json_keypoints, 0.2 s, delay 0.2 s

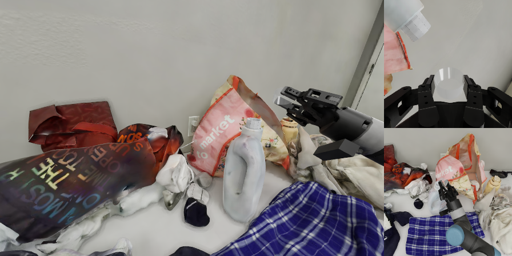R 557 -2 369, 84 39 37, -54 62 57, 43. Camera 358 403 404, 80 -50 -32, -51 -86 5
{"arm": {"points": [455.8, -49.2, 324.6, 573.9, -21.8, 350.7, 540.5, 17.1, 386.4]}}

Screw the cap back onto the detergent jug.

{"arm": {"points": [471.9, -17.5, 313.1, 583.8, 5.3, 351.7, 574.7, 24.3, 360.1]}}
